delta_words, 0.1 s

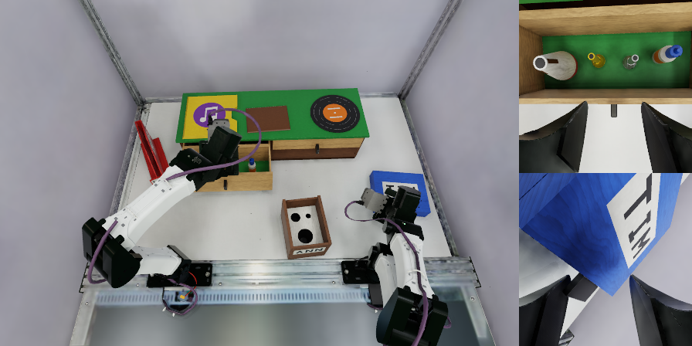R 463 907 376, 34 71 62, 33 -71 63, 61. L -130 752 461, -3 71 70, 100 2 1, 55. Camera 956, -2 87 50, 100 2 0

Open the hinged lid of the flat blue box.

R left 2 up 24 near 5 tipnear 2 cw 1 tipleft 1 close 1 L right 0 tipaway 0 close 1
